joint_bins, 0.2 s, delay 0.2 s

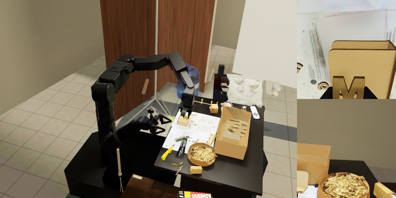R joints -7 10 -5 -128 -3 -3 35, 547 -267 165, 98 -9 20, -10 -99 8, 99. L joints 99 -7 -114 64 96 -40 -70, 616 -7 57, 0 2 -100, -100 7 0, 29. Torso joints 140. Base. Camera 851 -1503 1220, -26 78 -56, 95 32 0

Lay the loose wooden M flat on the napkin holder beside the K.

128 128 128 128 128 128 128 253 126 129 128 128 126 128 130 1 128 128 128 128
